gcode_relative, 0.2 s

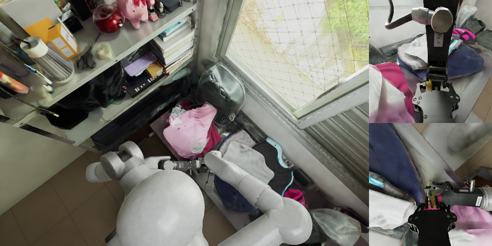R 283 4 116, 1 0 -100, -72 70 0, 19. L 287 8 78, 76 -56 -33, -59 -80 0, 45. Camera 119 25 1201, 20 24 -95, 76 -65 0

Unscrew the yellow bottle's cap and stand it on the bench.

T1 G91 G1 X0.5 Y-0.3 Z1.0 A-0.2 B0.0 C16.4 S0.0
T2 G91 G1 X0.0 Y0.1 Z0.7 A0.0 B0.0 C0.0 S0.0
